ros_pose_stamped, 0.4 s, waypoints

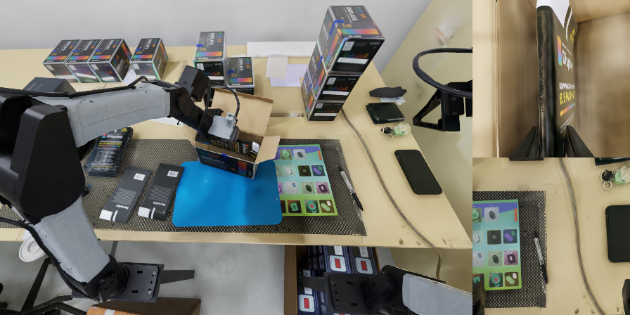R 274 -354 303, 45 0 -89, 1 -100 0, 98. L 394 57 80, 13 -56 -81, -89 29 -35, 19. Camera 35 -4 563, 51 5 -86, 4 -100 -3
right_pose: {position: {x: 0.2743, y: -0.3542, z: 0.3034}, orientation: {x: 0.972, y: 0.006, z: 0.233, w: 0.001}}
right_gripper: {position: 0.0979}
left_pose: {position: {x: 0.3943, y: 0.0569, z: 0.0795}, orientation: {x: 0.521, y: -0.797, z: 0.287, w: 0.103}}
left_gripper: {position: 0.0192}

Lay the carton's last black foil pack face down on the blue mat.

right_pose: {position: {x: 0.2742, y: -0.3541, z: 0.3034}, orientation: {x: 0.973, y: 0.007, z: 0.233, w: 0.000}}
right_gripper: {position: 0.0982}
left_pose: {position: {x: 0.3884, y: 0.0615, z: 0.0741}, orientation: {x: 0.516, y: -0.799, z: 0.290, w: 0.102}}
left_gripper: {position: 0.0185}
